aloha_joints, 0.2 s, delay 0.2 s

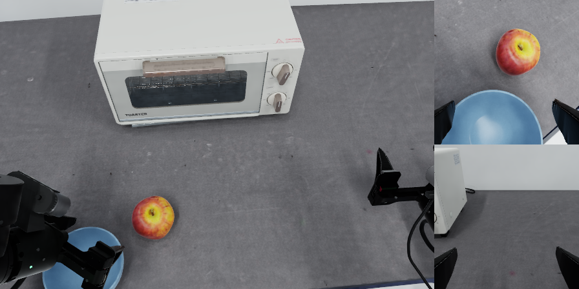R joints 5 0 0 -7 6 1, 243 -302 131, 99 -3 -15, -3 -100 -1, 92. L joints -20 37 32 -50 13 10, 168 197 109, 43 -42 -80, -59 -80 10, 91. Camera -38 38 605, 57 -6 -82, -11 -99 0
[-0.355, 0.641, 0.561, -0.876, 0.233, 0.180, 0.98, 0.088, 0.004, -0.001, -0.120, 0.110, 0.017, 1.00]

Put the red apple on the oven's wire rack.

[-0.535, 0.763, 0.560, -0.684, 0.209, 0.274, 1.00, 0.088, 0.004, -0.001, -0.120, 0.110, 0.017, 1.00]
